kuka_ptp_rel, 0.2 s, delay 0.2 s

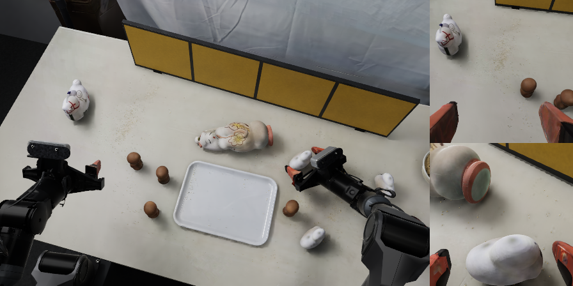R joints -6 125 -56 -75 -49 35, 442 -182 39, 54 67 -51, 75 -66 -6, 99. L joints 7 40 -34 -2 44 4, 213 325 231, 72 11 -68, 12 -99 -3, 73. Camera -8 -48 985, 42 11 -90, 26 -97 0

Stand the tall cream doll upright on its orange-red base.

R: PTP_REL {A1 -0.39, A2 -8.92, A3 2.15, A4 4.88, A5 7.96, A6 -1.51}
R: GRIP(99.6)
L: PTP_REL {A1 -3.29, A2 10.07, A3 -8.01, A4 -3.31, A5 1.33, A6 6.87}
L: GRIP(84.6)
